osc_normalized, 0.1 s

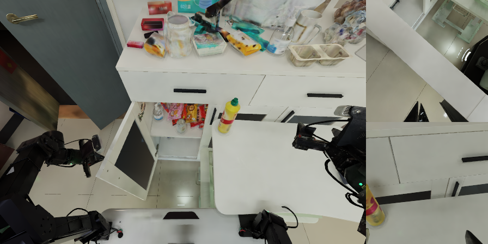R 230 -370 648, 89 -21 -41, -23 -97 0, 87. L 256 338 368, 25 -49 -83, -88 -48 1, 0. Camera 25 -7 993, 55 0 -83, -1 -100 0

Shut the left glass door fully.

[0.000, 0.000, 0.000, 0.000, 0.000, 0.000, -1.00, -0.015, -0.079, -0.005, -0.018, -0.024, 0.043, 1.00]
